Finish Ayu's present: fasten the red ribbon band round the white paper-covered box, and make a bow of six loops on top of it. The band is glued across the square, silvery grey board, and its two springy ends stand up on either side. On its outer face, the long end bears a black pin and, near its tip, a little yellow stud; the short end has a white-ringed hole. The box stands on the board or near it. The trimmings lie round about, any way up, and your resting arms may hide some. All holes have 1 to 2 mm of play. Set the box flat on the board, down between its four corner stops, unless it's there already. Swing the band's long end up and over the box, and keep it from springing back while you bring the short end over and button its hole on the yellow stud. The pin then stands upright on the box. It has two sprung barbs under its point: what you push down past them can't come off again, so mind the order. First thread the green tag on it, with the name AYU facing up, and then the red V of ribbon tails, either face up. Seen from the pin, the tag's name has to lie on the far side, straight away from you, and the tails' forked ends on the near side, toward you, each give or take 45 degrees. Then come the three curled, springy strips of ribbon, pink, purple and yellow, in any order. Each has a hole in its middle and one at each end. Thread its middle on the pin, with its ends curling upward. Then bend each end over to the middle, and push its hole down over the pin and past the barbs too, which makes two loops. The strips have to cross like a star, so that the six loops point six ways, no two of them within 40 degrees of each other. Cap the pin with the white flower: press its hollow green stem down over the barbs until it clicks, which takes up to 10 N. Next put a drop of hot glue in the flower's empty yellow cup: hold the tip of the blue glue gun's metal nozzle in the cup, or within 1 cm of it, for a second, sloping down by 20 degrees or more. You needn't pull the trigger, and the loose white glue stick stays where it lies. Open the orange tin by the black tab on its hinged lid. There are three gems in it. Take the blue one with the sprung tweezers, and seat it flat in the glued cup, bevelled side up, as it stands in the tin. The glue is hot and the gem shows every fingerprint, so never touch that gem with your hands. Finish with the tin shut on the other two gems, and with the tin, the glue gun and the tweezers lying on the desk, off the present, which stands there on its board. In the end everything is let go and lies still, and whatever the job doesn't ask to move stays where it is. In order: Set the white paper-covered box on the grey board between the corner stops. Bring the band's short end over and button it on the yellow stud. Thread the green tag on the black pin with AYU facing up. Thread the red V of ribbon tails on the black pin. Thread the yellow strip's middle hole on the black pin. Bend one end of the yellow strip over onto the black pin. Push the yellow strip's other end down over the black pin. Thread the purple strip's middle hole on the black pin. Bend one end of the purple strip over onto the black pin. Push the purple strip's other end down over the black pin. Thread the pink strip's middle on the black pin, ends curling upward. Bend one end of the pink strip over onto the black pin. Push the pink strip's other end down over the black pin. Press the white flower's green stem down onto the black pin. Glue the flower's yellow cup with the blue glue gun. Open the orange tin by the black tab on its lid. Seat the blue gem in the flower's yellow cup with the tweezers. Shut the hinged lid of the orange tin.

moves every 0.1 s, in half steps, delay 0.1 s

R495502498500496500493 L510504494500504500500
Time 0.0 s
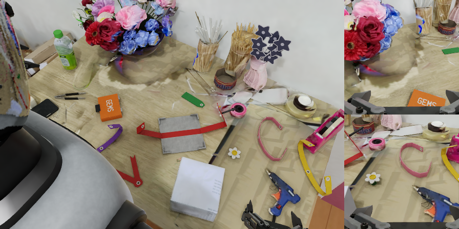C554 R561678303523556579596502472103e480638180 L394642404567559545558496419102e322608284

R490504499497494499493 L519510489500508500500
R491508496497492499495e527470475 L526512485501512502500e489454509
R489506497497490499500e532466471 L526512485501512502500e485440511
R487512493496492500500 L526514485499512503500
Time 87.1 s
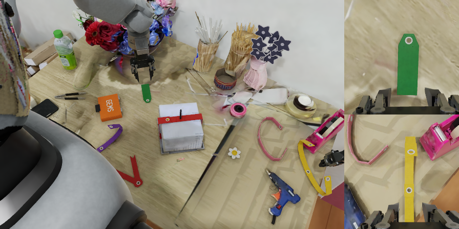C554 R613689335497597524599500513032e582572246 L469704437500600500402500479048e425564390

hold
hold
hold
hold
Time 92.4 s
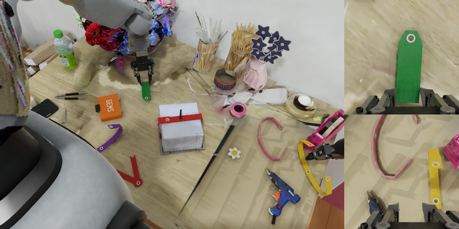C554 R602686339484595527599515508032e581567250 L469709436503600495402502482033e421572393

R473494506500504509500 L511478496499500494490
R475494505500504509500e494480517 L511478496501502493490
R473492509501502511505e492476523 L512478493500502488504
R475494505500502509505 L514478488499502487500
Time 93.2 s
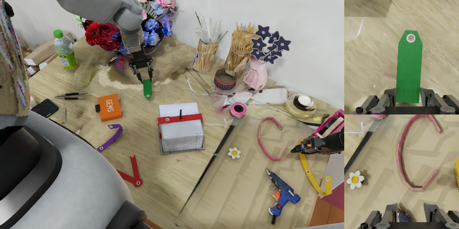C554 R591683343471591530595529503036e579561256 L472702433517598493403516484033e409566393

R476494507500502509500 L517478486498502488490
R473494506500502512500e493486520 L516476488499500487490e459494500
R471492510501504511500e490482524 L516476488498502485504e456496500
R478494506499504507500 L517476486498502485500
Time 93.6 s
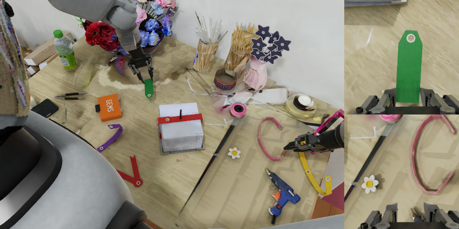C554 R585681345465588531593537501036e579559259 L474698430526596492404524484033e403565393

R472494504500504509500 L518474487500502484490
R473496506501502511500 L516476488499502487490
R472494507501502511500e492486523 L514478488499500487504
R474494508501504511500e488482527 L518476487499502487500
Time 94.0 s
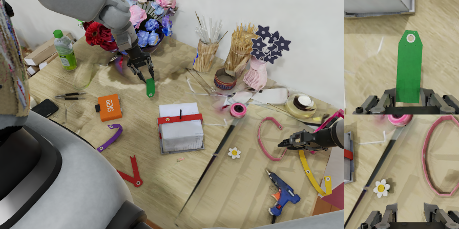C554 R580680347459585534590543499036e578558261 L477695428534593491407533485033e396564392

R475494505500502509500 L515476487499502487490
R473494506499504510500 L518474487498502485490e461504497
R470494508500504512500 L515476487498502485504e459508496
R470494508501502511500e493490520 L515478487499502487500
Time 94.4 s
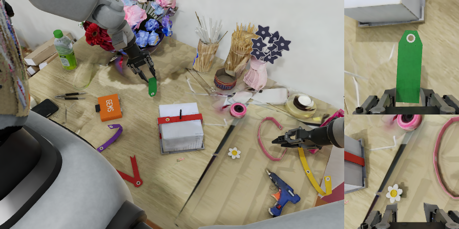C554 R575678349455582535587549497036e577556264 L479691425543590490410541486033e390565391

R472494507500502509506e490486524 L514480485499502487490
R474496503499502507506 L518476487498502485490
R472494507501504511500 L515478487498502485504
R469494506501504511500 L515476487501502486500
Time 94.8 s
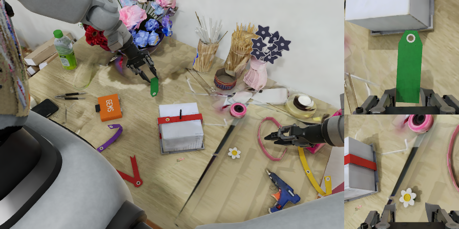C554 R570677350450579537583555496041e575555267 L481688422551585488414549487033e384566391

R467492507501504511500e494494517 L515476487498502485490
R472492507501502511500e490490524 L516478488499500487490
R475496505499502510500 L513482490499500487504
R476496507499504510500 L515480487499502487500
